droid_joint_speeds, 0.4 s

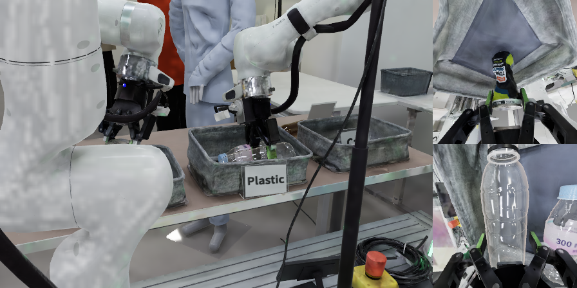R joints 43 6 -2 -125 15 114 -53, 319 -55 50, -36 0 -93, 93 -1 -36, 84. L joints -11 -12 -12 -134 8 95 21, 329 315 124, -36 34 -87, -70 -72 0, 56. Camera -504 401 438, 88 -34 -34, -36 -93 0

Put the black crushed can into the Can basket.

[-0.07, -0.09, -0.03, 0.29, -0.06, -0.38, 0.02, 0.00, -0.11, -0.09, -0.06, 0.49, -0.11, -0.39, 0.07, 0.81]
